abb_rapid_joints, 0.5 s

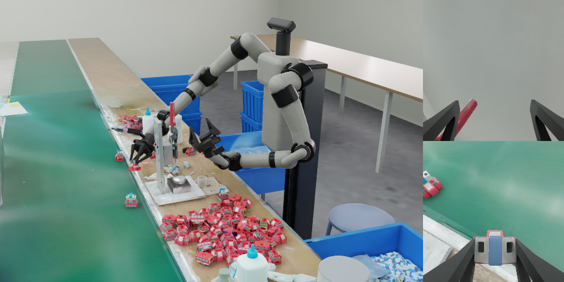R joints -40 35 -58 -66 63 6 -10, 590 -162 87, 67 45 -58, 46 -88 -16, 37. L joints 17 26 -36 -111 97 -44 -81, 382 94 302, 36 -1 93, -93 -11 36, 70. Camera 940 1687 853, -33 -88 -34, -93 36 0
T_ROB_R: MoveAbsJ [-40.5,34.6,-58.5,-65.9,62.6,6.2,-9.9], vmax, fine, tool0;
T_ROB_R: g_MoveTo 36.7;
T_ROB_L: MoveAbsJ [17.5,26.2,-35.6,-111.1,97.5,-43.6,-80.5], vmax, fine, tool0;
T_ROB_L: g_MoveTo 70.2;

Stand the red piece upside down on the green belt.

T_ROB_R: MoveAbsJ [-43.1,17.1,-53.2,-43.6,48.2,12.7,-11.4], vmax, fine, tool0;
T_ROB_R: g_MoveTo 0.0;
T_ROB_L: MoveAbsJ [18.6,24.4,-34.1,-110.5,95.9,-42.4,-80.7], vmax, fine, tool0;
T_ROB_L: g_MoveTo 70.1;
